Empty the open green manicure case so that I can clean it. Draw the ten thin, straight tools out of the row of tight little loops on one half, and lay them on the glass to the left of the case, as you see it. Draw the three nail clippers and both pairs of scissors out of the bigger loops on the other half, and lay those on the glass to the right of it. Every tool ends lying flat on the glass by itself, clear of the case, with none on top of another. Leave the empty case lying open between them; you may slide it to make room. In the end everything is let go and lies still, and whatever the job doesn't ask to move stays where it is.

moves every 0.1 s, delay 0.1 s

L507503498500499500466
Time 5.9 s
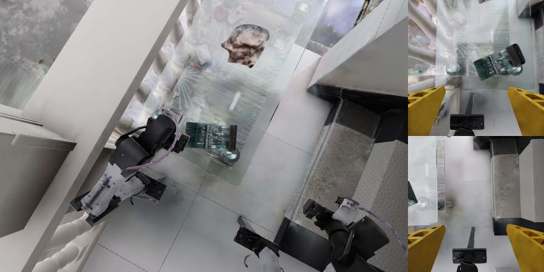C582 R610696213519590539589501455094 L475690285525587543588498453094

L513506496499498500466
L530516491499494501484
L544524488499490502500
L555530486498486502500
L557532487499482501500
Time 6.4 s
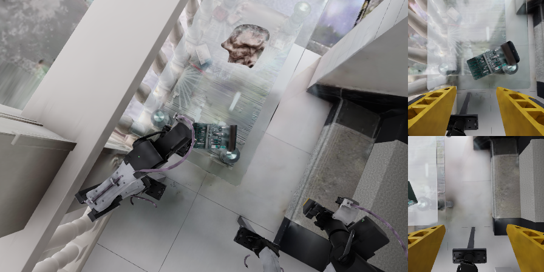C582 R610696213519590539589501455094 L487695280523588541588499452060

L559530487500480500500
L560526487501479499500
L563521488502479497500
L563520487503479496500
L562522486502480497500
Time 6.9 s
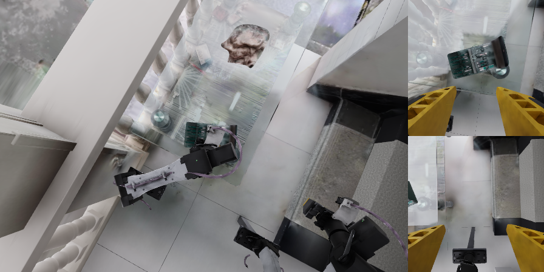C582 R610696213519590539589501455094 L513711271511591539595502468060

L562524486502481497500
L554531494502483496490
L546536500503486496490
L530539510503489497495
L523540517503493496500
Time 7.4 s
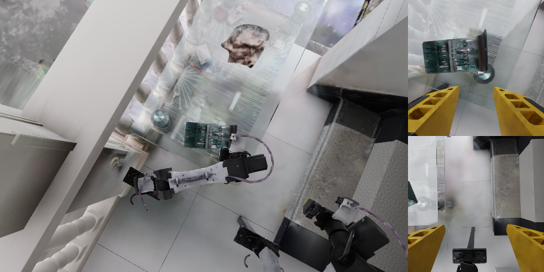C582 R610696213519590539589501455094 L534727267502592539599504485050

L512532517503496498500
L501530514502498502500
L498521512502498503500
L497513509502498503500
L499507507502499502500
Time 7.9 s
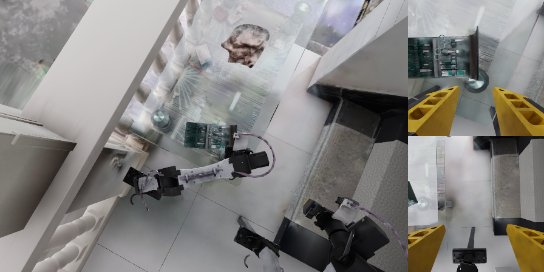C582 R610696213519590539589501455094 L539737270505592540599500489050

L499506506503499502500
L499506506503499502500
L499506506502499501500
L499506506
L499505506502499502500
L500504506
L500504506
L500503506
L500503506
L500503506
L500503506
L500503506
L500503506
L500503506
L500502506
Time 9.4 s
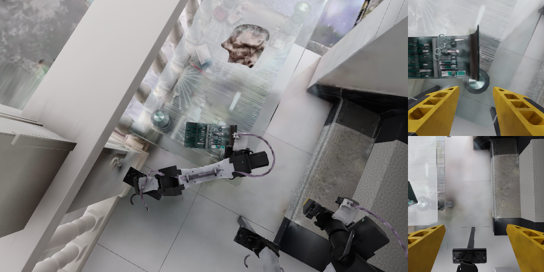C582 R610696213519590539589501455094 L539738270504592539599500489050

L501500505
L501497504
L502496502
L502496501
L503496501
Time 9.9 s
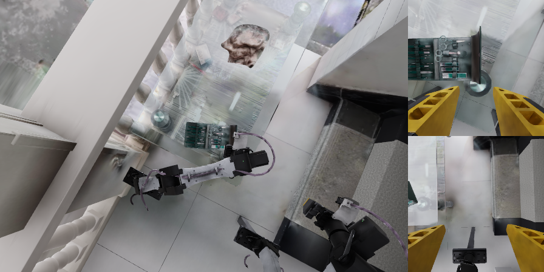C582 R610696213519590539589501455094 L538740272502591541599502490050

L502496501
L502496501
L504504505
L505511510
L505521514501500499485
L503530516500501501485
L498533512500501503493
L497531509499502504500
L496520504499502503465
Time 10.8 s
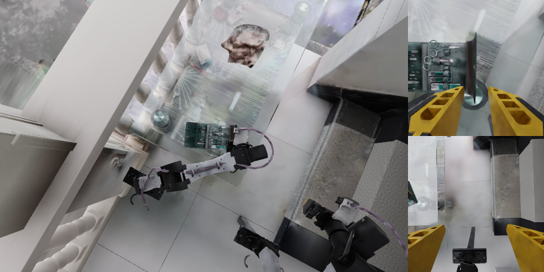C582 R610696213519590539589501455094 L541747278504591542600499492035

L497511501499502502465
L498506498499502501489
L498505498
L498505498
L498505498
L498505498
L498505498
L498505498
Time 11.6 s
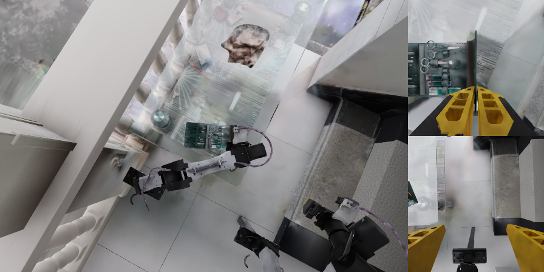C582 R610696213519590539589501455094 L540750279503591542600501491002

L498505498
L498505498
L498505498
L498505498
L498505498
L498500497500503500498
L498495495500504500498
L495493490501510500498
L492491484501516499498
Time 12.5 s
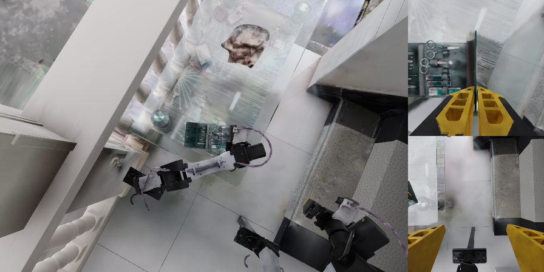C582 R610696213519590539589501455094 L540750279505590542600499490002

L483491476501525501498
L475492469501532503498
L470494463500537505498
L469494462500539505498
L468493465501540504498
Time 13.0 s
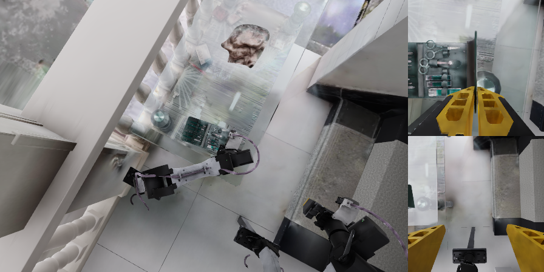C582 R610696213519590539589501455094 L534749272519590540593497463002

L467493467501540503498
L465493470501540502498
L465493473501540501498
L466492475500540500498
L466492478500540500498
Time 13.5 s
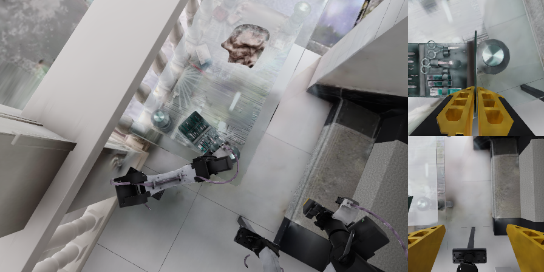C582 R610696213519590539589501455094 L519749261531591529567500426002

L466493480499541499498
L466493481498541498498
L467493483498542497498
L467494484497543497498
L466495485497544497498
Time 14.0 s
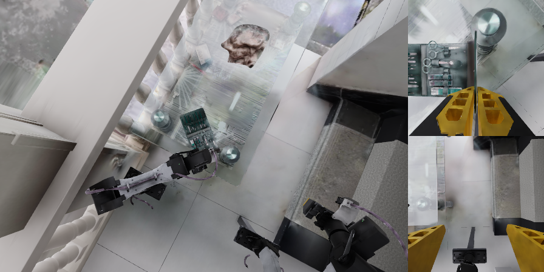C582 R610696213519590539589501455094 L503749259538592514531502405002

L467495487497545496498
L467495490497546495498
L469495492498547494498
L473495494498545493498
L477494496499544492498
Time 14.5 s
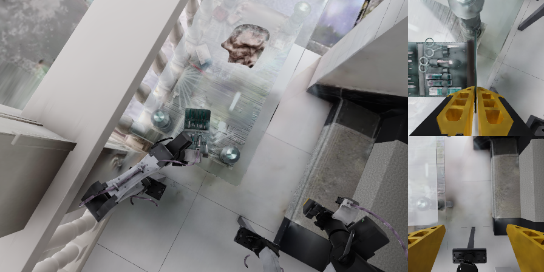C582 R610696213519590539589501455094 L486749261537593493488498401002

L486492500500538492498
L491492502501534491498
L494493504501529491498
L494494508502526492498
L495497510503522494498
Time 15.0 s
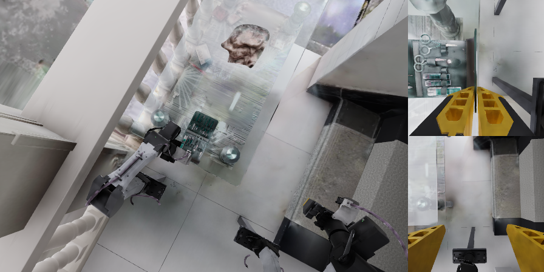C582 R610696213519590539589501455094 L477749260533591474453492412002

L495500511505518495498
L498500509505513496498
L500500509505509497498
L501499509505506498498
L501499509505505498498
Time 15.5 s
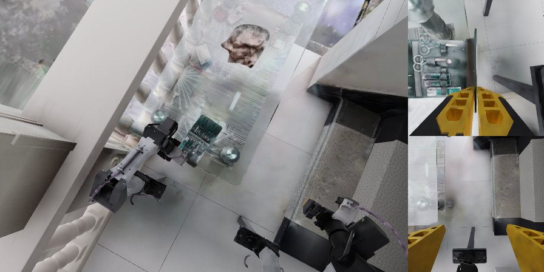C582 R610696213519590539589501455094 L475749260532589468441492420002

L502499510505504498498
L502499510505504498498
L502499510505503499498
L502499510505503499498
R493503501500497500472 L501500505503502499540
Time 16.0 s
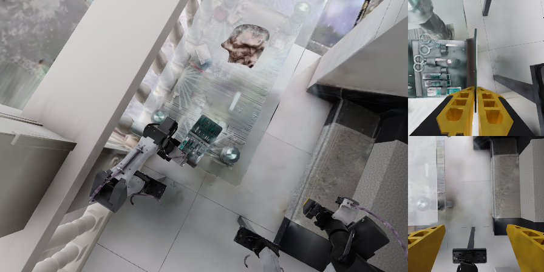C582 R610696213519590539589501455094 L475749260532589467440493421002

R486506501500495500472 L500500500500500500540
R466515503501487500487 L501498498499499499531
R450517505503481499500 L503497498499499498509
R436520504504476499500 L501490500
R431522505505474499500 L499483503499499497500
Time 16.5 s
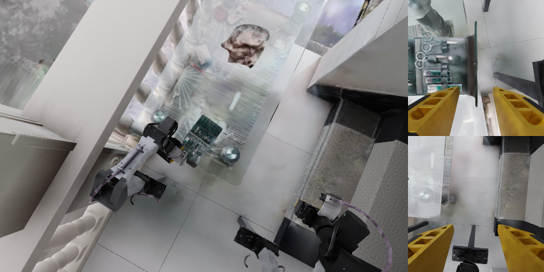C582 R599703214513591540595501468067 L474750261530590469439493421049

R429525505504474500500 L494465510499500497500
R430527505503475501500 L492449518502501495500
R432528504503476501500 L498450523504498495500
R433528503502477501500 L504459522505495496500
R434528502502477501500 L518472522504484500500
